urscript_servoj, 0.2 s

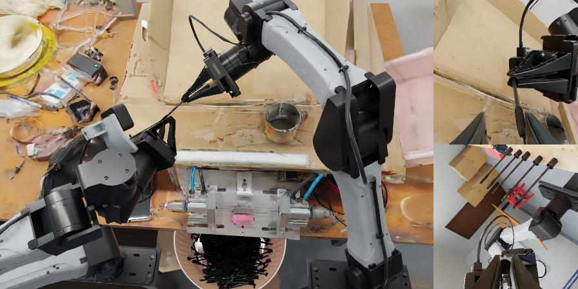R joints 31 130 127 -81 -68 50, 303 99 289, -45 81 -38, -47 -57 -67, 10. L joints -57 30 27 -13 -42 -52, 220 139 300, 95 -24 -20, -5 -75 65, 29. Camera -81 -4 778, 48 7 -87, 7 -100 -4
servoj([0.5430, 2.2645, 2.2191, -1.4165, -1.1867, 0.8806]) # right
rq_move(230) # right
servoj([-0.9985, 0.5189, 0.4780, -0.2316, -0.7326, -0.9162]) # left
rq_move(179) # left

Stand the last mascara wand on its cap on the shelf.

servoj([0.5430, 2.2645, 2.2194, -1.4180, -1.1864, 0.8801]) # right
rq_move(246) # right
servoj([-1.0033, 0.5085, 0.5047, -0.2335, -0.7344, -0.9217]) # left
rq_move(255) # left
